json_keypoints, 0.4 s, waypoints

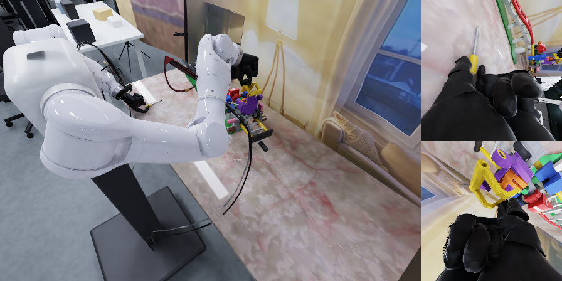R 596 -37 305, 4 11 -99, -97 24 -2, 9, tips -7 -140 175, -8 -162 177, -18 -134 104, -4 -136 98, 14 -135 95. L 287 440 16, 61 9 -79, 12 -99 -2, 21, tips 12 138 193, 12 169 181, 1 131 108, 14 131 99, 30 132 94. Camera 39 -550 773, 39 54 -75, 81 -59 0
{"right": {"points": [591.0, -49.4, 424.0, 610.0, -40.3, 305.0, 582.1, -33.3, 304.6], "thumb": [-7.5, -140.0, 174.9], "index": [-8.3, -162.4, 177.2], "middle": [-17.8, -134.1, 104.2], "ring": [-4.1, -136.1, 98.0], "little": [13.5, -134.6, 95.1]}, "left": {"points": [214.1, 429.4, 111.0, 289.7, 419.8, 16.0, 284.9, 460.8, 17.0], "thumb": [12.0, 137.6, 193.2], "index": [12.2, 169.1, 180.9], "middle": [0.9, 130.6, 108.2], "ring": [14.0, 130.7, 98.6], "little": [30.2, 131.7, 94.0]}}

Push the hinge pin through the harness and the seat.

{"right": {"points": [591.2, -49.4, 423.9, 605.9, -39.3, 304.8, 586.5, -34.5, 304.5], "thumb": [-7.8, -140.2, 174.8], "index": [-8.5, -162.8, 177.5], "little": [13.6, -134.6, 95.3]}, "left": {"points": [209.5, 427.4, 114.2, 284.5, 414.0, 18.3, 278.8, 462.5, 19.5], "thumb": [10.6, 136.0, 194.0], "index": [11.1, 171.0, 181.9]}}
